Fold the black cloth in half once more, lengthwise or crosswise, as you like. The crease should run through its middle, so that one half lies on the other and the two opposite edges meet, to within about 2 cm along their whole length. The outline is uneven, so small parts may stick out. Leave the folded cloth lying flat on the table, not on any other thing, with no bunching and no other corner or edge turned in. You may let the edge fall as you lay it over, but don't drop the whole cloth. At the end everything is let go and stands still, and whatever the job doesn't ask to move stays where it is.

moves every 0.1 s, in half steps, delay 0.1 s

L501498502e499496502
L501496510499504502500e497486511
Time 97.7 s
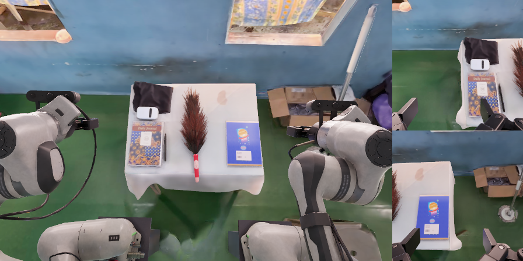C568 R592691326503588547600499495088e570641177 L411686333501586550600501497088e427642182

L502492520495510505500e495472526
L502490535494516508500e492456544
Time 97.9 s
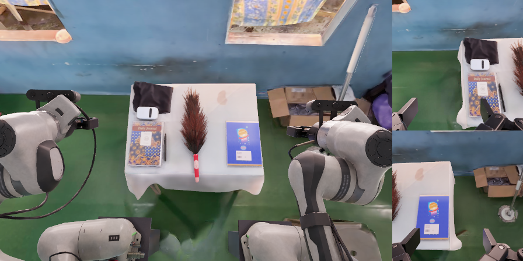C568 R592691326503588547600499495088e570641177 L411685335501587549600503493088e426639184

L502486545492520508500e489446557
L503486555493522510500e488442570
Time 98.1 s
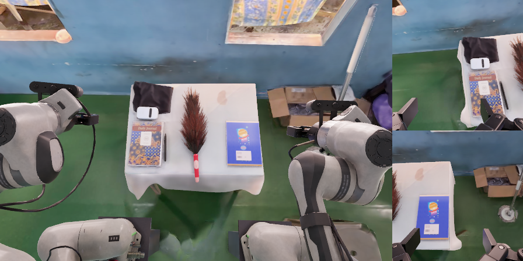C568 R592691326503588547600499495088e570641177 L411684338501588547599505488088e425636188

L506490567491526511500e486438583
L510494578489532513500e486438599
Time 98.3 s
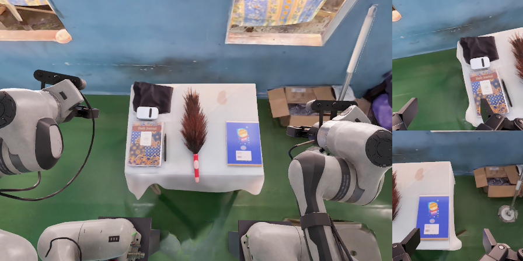C568 R592691326503588547600499495088e570641177 L412683346502590544597510476088e424628198

L513502590487534514500e489440615
L517510599487536514500e492446627
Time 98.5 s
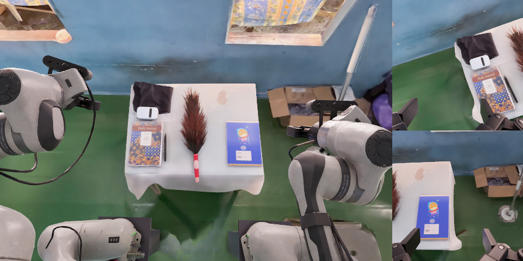C568 R592691326503588547600499495088e570641177 L413683355502592539592514463088e423622209

L522522606487540514500e495456637
L526532613487542514500e497468644
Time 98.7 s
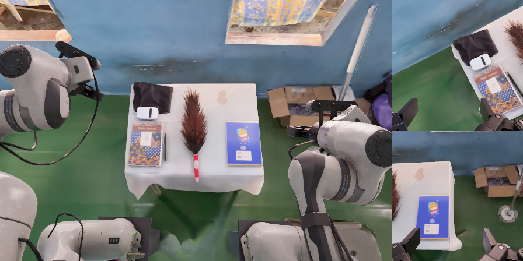C568 R592691326503588547600499495088e570641177 L415685363502593536586517452088e422618219

L529546617487544512500e499480652
L535562617485544513500e504496655
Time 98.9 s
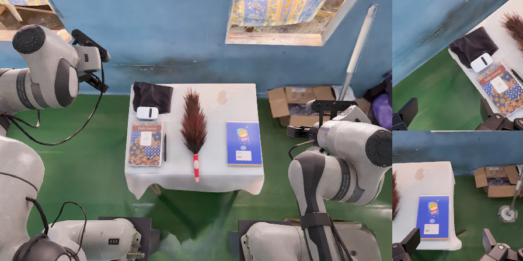C568 R592691326503588547600499495088e570641177 L417690375502595531576518438088e422615235

L538576614485544513500e508512656
L544588610487546512500e513526650
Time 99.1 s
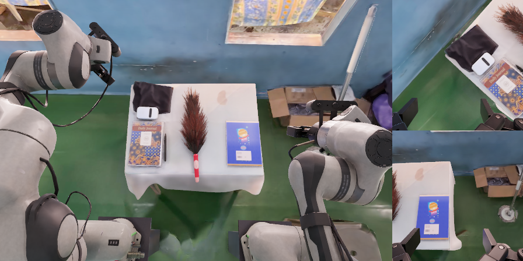C568 R592691326503588547600499495088e570641177 L421698387502597525563518425088e422615251

L546598603486546510500e515540643
L545608593488544508500e518552636
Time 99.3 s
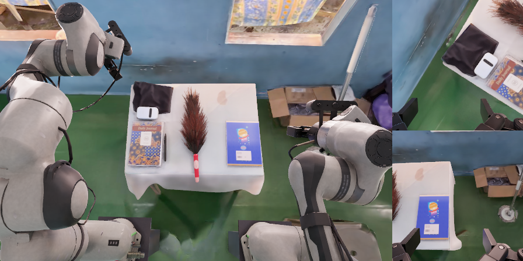C568 R592691326503588547600499495088e570641177 L428711401502598518544516411088e424620271

L549616584488544508500e521564627
L547620572487542506500e522570614
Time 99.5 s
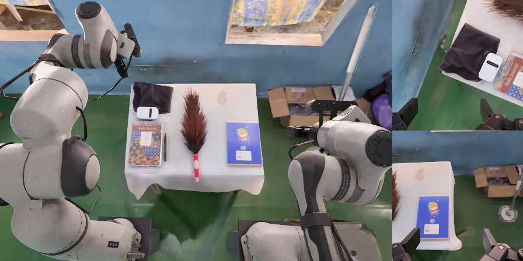C568 R592691326503588547600499495088e570641177 L433724409501599513527512405088e427626284

L546620562489538505500e522576602
L545616550488536503500e522576587
